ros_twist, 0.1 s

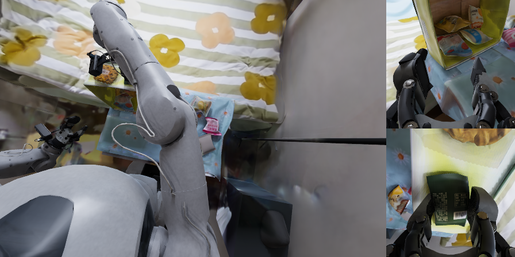R 461 107 262, -14 14 -98, 96 26 -10, 48. L 239 350 147, 84 -54 1, -54 -84 1, 55. Camera 215 -202 868, 14 3 -99, 19 -98 0

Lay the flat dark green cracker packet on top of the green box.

right_twist: {linear: {x: -0.002, y: -0.001, z: -0.006}, angular: {x: 0.00, y: 0.00, z: 0.00}}
right_gripper: {position: 0.043}
left_twist: {linear: {x: 0.000, y: 0.000, z: 0.000}, angular: {x: 0.00, y: 0.00, z: 0.00}}
left_gripper: {position: 0.055}
